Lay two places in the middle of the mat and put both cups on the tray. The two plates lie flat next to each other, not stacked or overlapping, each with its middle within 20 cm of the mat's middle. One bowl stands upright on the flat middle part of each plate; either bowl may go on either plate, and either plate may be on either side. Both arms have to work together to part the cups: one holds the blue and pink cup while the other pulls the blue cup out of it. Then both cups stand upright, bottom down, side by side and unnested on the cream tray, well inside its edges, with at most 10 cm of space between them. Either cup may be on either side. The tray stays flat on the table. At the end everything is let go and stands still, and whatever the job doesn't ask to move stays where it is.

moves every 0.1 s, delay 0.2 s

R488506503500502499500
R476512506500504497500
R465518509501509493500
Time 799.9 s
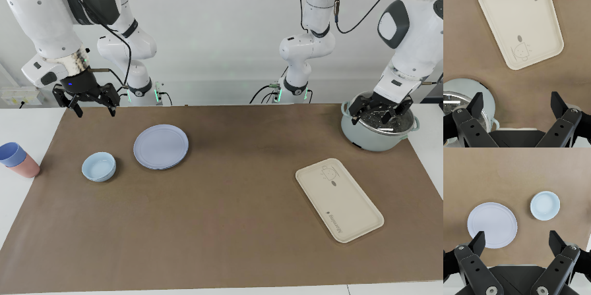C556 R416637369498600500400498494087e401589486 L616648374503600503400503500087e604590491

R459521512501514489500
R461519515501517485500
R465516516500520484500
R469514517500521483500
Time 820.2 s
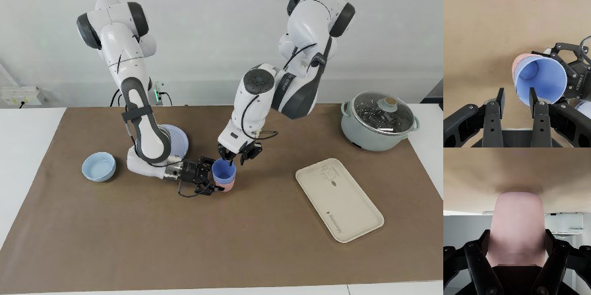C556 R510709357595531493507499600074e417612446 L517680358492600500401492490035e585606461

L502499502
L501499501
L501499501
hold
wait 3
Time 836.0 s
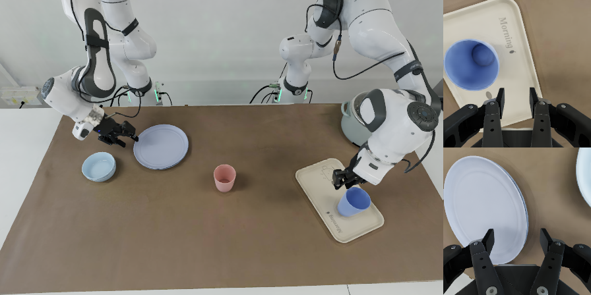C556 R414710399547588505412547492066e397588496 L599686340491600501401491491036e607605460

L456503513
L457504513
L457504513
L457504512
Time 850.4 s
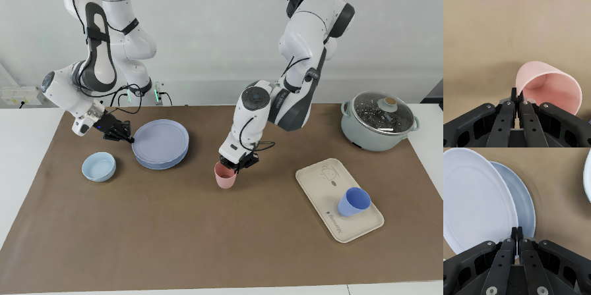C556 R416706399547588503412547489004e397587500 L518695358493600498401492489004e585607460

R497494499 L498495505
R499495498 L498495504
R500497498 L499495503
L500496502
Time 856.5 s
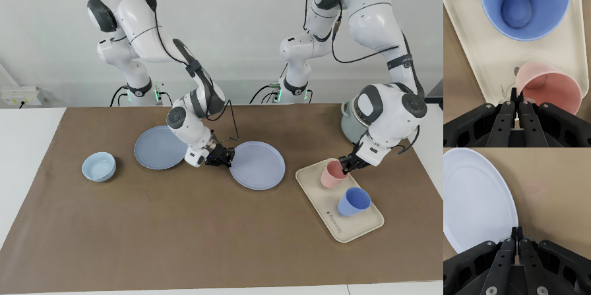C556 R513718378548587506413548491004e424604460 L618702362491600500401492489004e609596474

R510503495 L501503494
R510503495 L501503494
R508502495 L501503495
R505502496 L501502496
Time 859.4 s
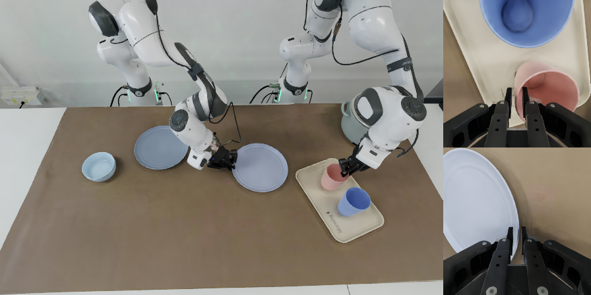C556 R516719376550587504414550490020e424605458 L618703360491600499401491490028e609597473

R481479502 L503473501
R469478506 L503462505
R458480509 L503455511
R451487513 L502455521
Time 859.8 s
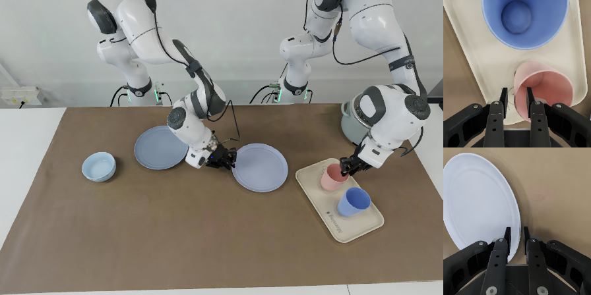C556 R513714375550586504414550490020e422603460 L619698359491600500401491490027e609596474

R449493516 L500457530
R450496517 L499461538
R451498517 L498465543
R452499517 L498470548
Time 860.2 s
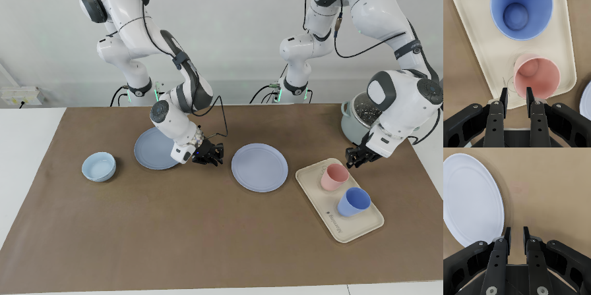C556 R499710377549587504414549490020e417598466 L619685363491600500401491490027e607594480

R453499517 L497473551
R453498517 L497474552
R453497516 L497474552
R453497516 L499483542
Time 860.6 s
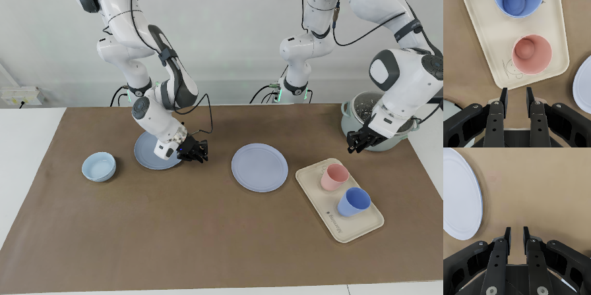C556 R485710381549587504413549489020e412594472 L617676372491600501401491490027e605591489

R454496515502501498500 L501492531
R454496515502501498500 L502500521
R455496515501501498500 L502505515
R455496514 L502506512
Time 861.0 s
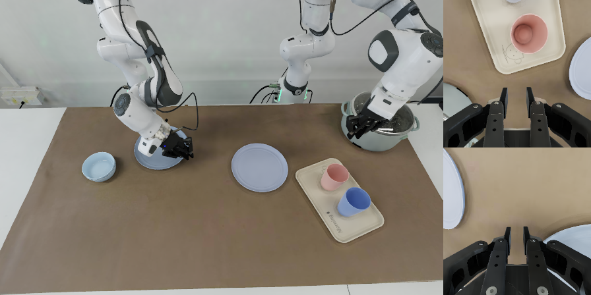C556 R471710384548587505413549490020e408592477 L617670380491600500401491490027e603589498

R456496515500501497500 L502505510
R456495514501502497500 L501502507
R456495514501502497500 L500500504
R456495513 L499499502
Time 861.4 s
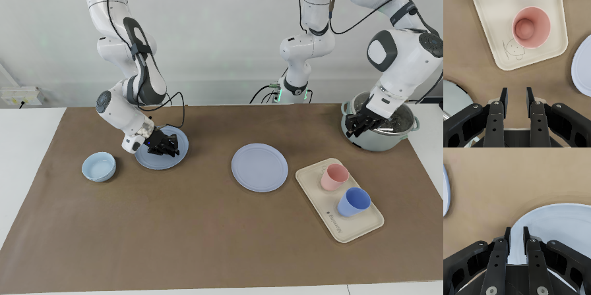C556 R457710387549587505413549490020e405590482 L617672382491600501401491490027e603589500

R456495513
R455495513 L499500498
R454496513 L500501497
R453496514 L501501497
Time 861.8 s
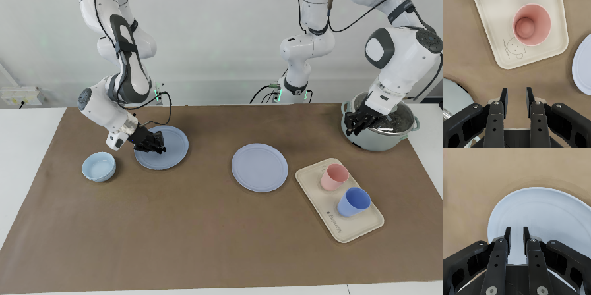C556 R443710390550586505414551492020e402589487 L617671383492600499401492490027e602589502

R452496514 L501501497
R452497514 L501501498
R453497514 L500501498
R466497511 L500501497
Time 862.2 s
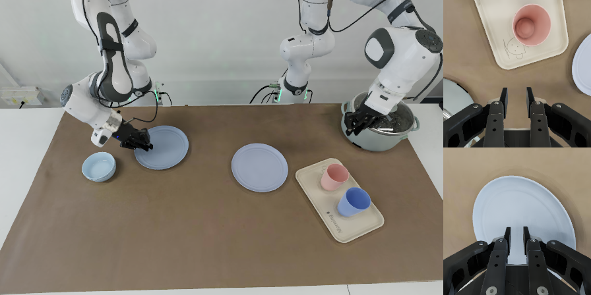C556 R430709393551586505415551492020e400588490 L617671383492600499401492490027e602589502

R470498510 L500501497
R473499509 L500501497
R473500509 L500501497
R476500508 L500501497
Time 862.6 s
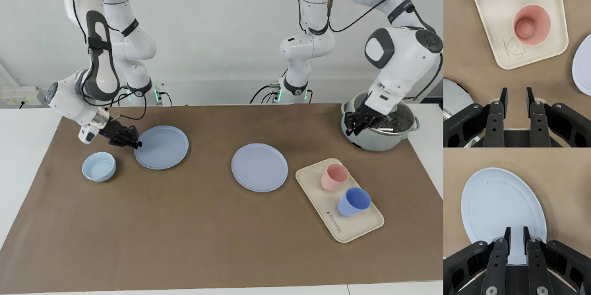C556 R420709395551586505415551492020e398588492 L617671383492600499401492490027e602589502

R480502508 L500500497
R484503507 L500500498
R487504507 L500499498
R487505506 L500498498
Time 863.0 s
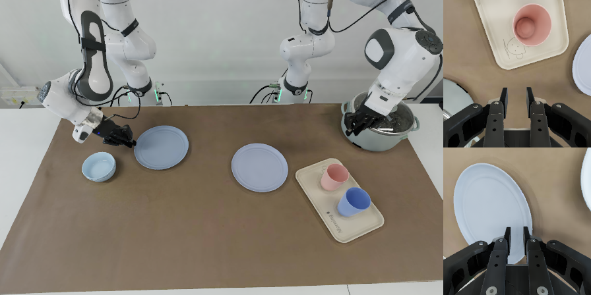C556 R415710397551586505415551492020e397588493 L617672383491600499401491490027e602589501

R487505505 L500498498
R487506505 L500498499
R487506504
R489505503
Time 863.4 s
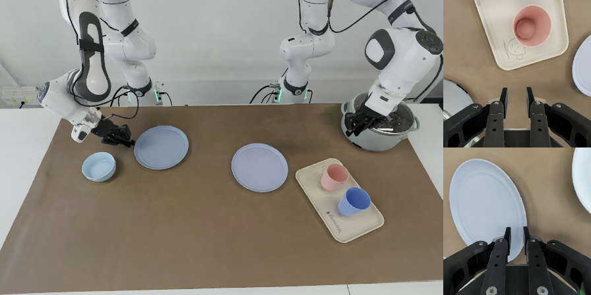C556 R413711398552586505415552492020e397588493 L617671383492600499401491490027e602589501

R490504502
R492503500
R492502500
R493502500
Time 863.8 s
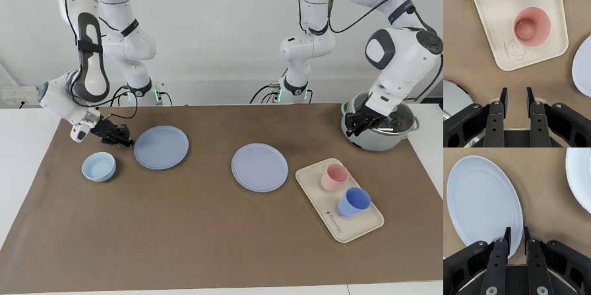C556 R412712399552585505415552492020e397588493 L617671382492600499401491490027e602589501

R493502500
R494502499
R496502499
R498501499
R499501499
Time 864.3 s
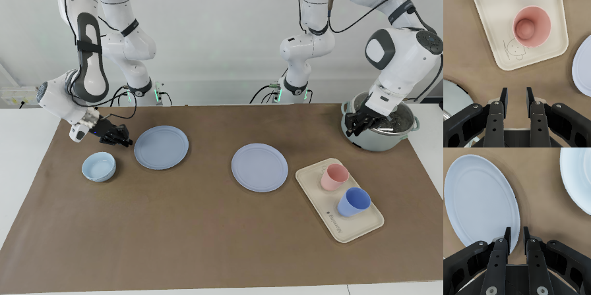C556 R410712399551586505415551492020e397588493 L617671383491600499401491490027e602589501

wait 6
R507512500
R513522500
R516526501
R519525500
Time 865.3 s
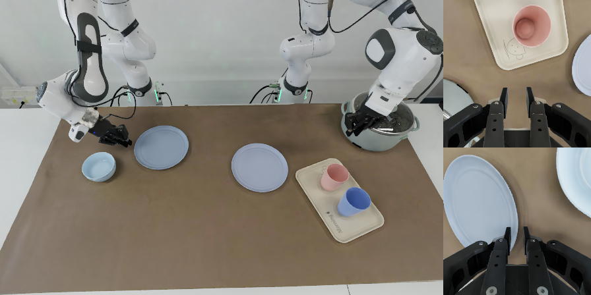C556 R410714400550586505414550491020e397588492 L617671383491600499401491490027e602589501

R517516498
R513508497500501497500
R510502496499501497500
R509499496499501497500
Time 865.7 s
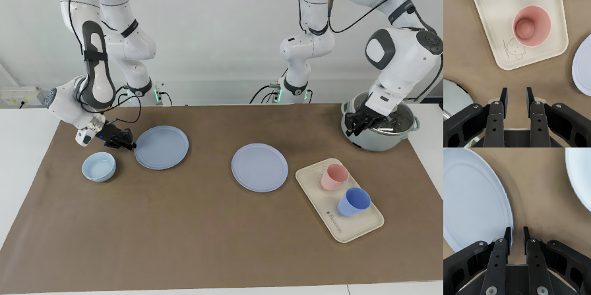C556 R412720401549587507413549491020e397588488 L617671383491600499401491490027e602589501

R509499495499502497500
R508499495499502497500
R507499496
R505500498
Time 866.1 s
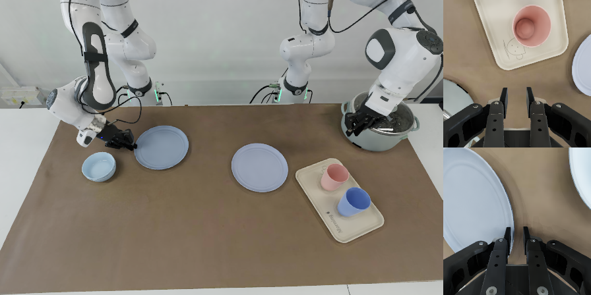C556 R413720400550586506414551491020e397589488 L617671383491600499401491490027e602589501

R503501499
hold
R500501500500500500480
R499500500500500500480
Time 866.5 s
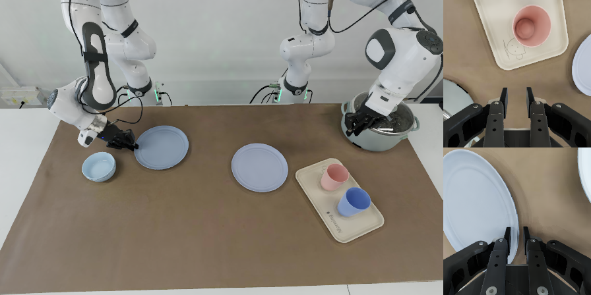C556 R415720400551586505415552492020e397589488 L617671383491600499401491490027e602589501

R499500500500500500481
R499500500500500500495
R499499500500500500495
R499500500500500500495
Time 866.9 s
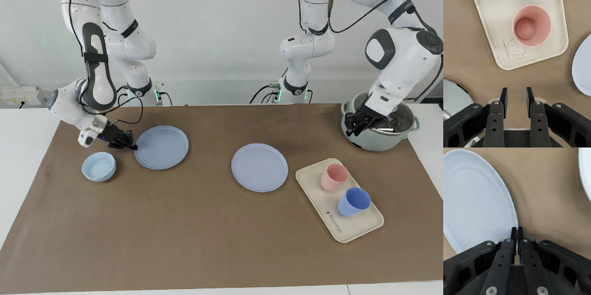C556 R415720400551586505415552492005e397589488 L617671383491600499401491490027e602589501

R499500500
R499499500
R499500500
R499499500
R499491500
R499483500
R499469500
R499455500
R499458503
R498467505
R497479508
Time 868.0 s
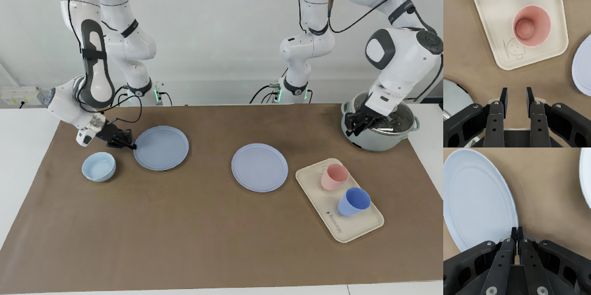C556 R415714398552585504415552491004e397588490 L617671383491600499401491490027e602589501

R497488509
R496492509503500502495
R496492509503500502496
R497492507
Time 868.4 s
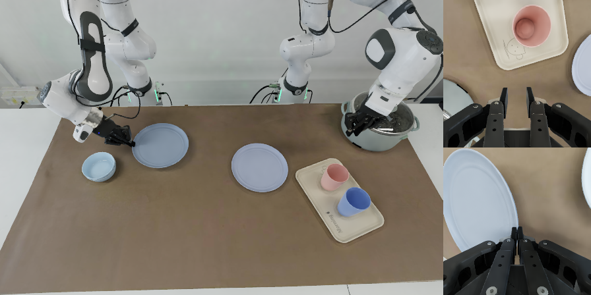C556 R415711398552585504415552491004e397588493 L617671383491600499401491490027e602589501

R499492504
R500494502
R500497502
hold
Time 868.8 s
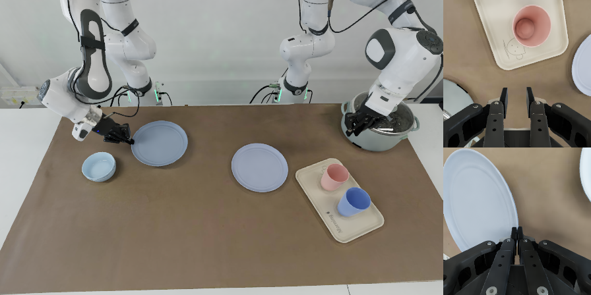C556 R414709399551586505415552492004e397588495 L617671383491600499401491490027e602589501

R500503501
R501504501
R501503501
R501503500
R500502499
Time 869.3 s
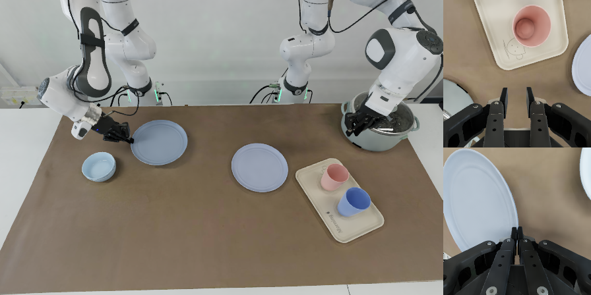C556 R414708400551586506415552492004e397587496 L617671383491600499401491490027e602589501

R500502499
R499502498
R499502498
R500501498
R500501498
R500501498
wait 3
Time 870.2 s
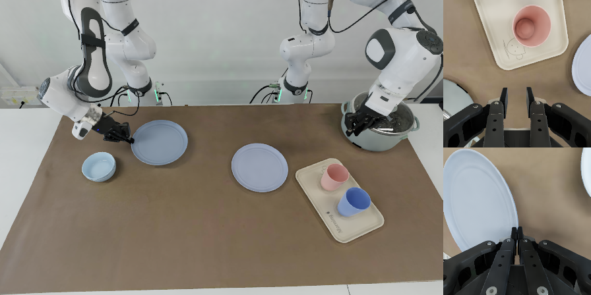C556 R415709400551586505415551492004e397587496 L617671383491600499401491490027e602589501

hold
R511501493
R521500486
R531500479500500498496
R539498473500501497495
R543497469500501496495
R543497466501501495496
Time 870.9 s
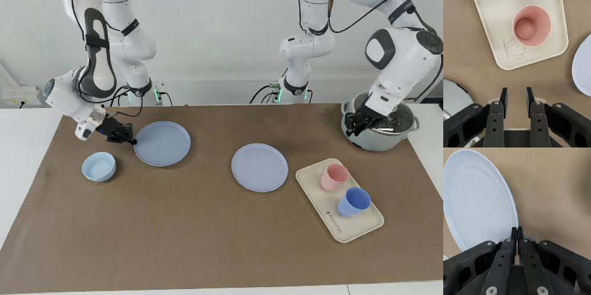C556 R420709397550586505414551490004e398588494 L617671383491600499401491490027e602589501

R543497466501501495495
R543498465501501495495
R543498465501501496495
R544498465501501496495
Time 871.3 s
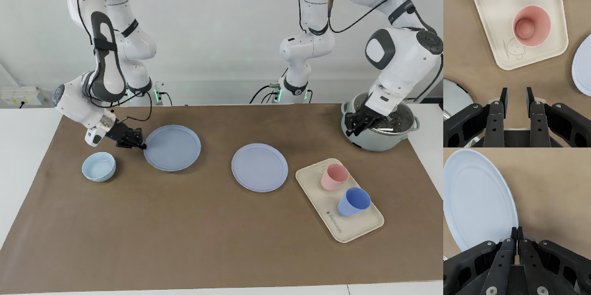C556 R431708391553585505416553490004e400589488 L617671383491600499401491490027e602589501

R544499466501502495495
R544500466500502495495
R542506467500501495495
R539510470501501496496
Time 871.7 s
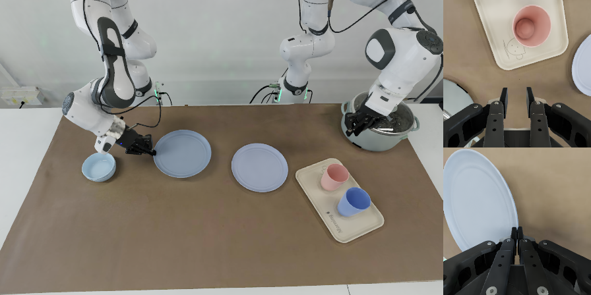C556 R442708383555584505417555490004e402590481 L617671383491600499401491490027e602589501

R532510475501501497495
R525513479501502497495
R519514483501502497495
R515514486501502497495
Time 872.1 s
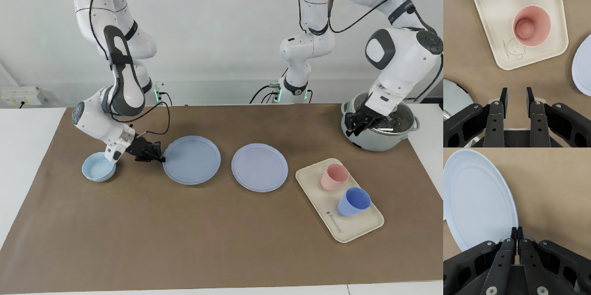C556 R450712378556583505418556490004e403592474 L617671383491600499401491490027e602589501

R513512488
R513510489
R512508490
R511508490
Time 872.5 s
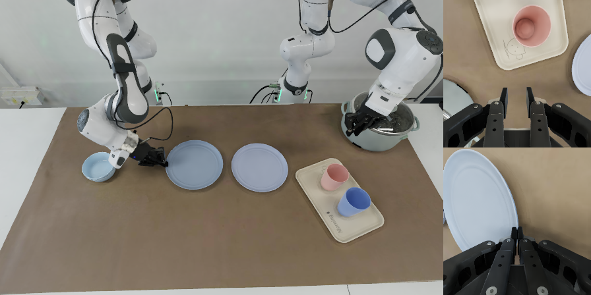C556 R451716377556583506418556492004e404594470 L617671383491600499401491490027e602589501

R510508491
R510508491
R510505491
R510502492
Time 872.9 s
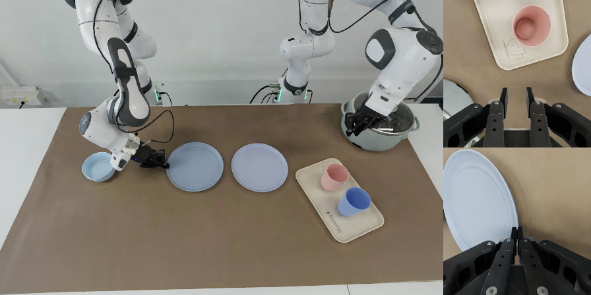C556 R452719376556583506418556493004e404595469 L617671383491600499401491490027e602589501

R510501492
R510501492
R510501492
R510501492
R508501493
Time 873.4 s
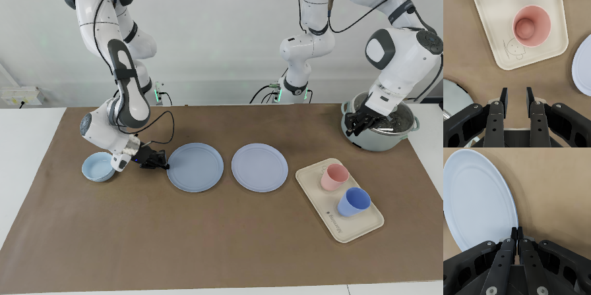C556 R452719376557582505418557492004e405595468 L617671383491600499401491490027e602589501

R505500495
R501500497
R499499498
R498498500
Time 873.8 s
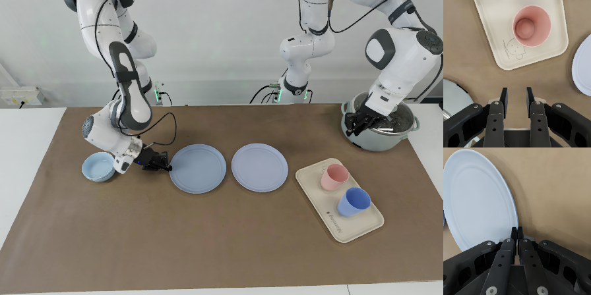C556 R455720374558581505419558492004e405596466 L617671383491600499401491490027e602589501

R498498501
R499498502
R500498503
R500498503
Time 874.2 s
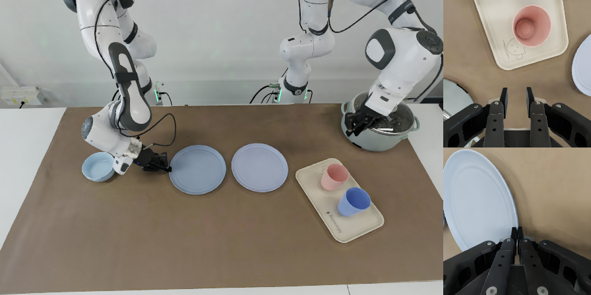C556 R454720374558581505419558492004e405596466 L617671383491600499401491490027e602589501

R500498503
R500498502
R500498502
R500498502
R500498502
R500498502
R500498502
R499498502
R499498501
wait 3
R499501502
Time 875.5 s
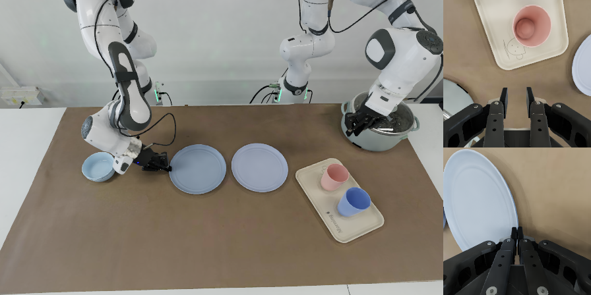C556 R454719374558581505419558491004e405596466 L617671383491600499401491490027e602589501

R499501502
R499501502
R499501502500500501516
R499500502500500501516
R498499501500500501516
R497498501500500501506
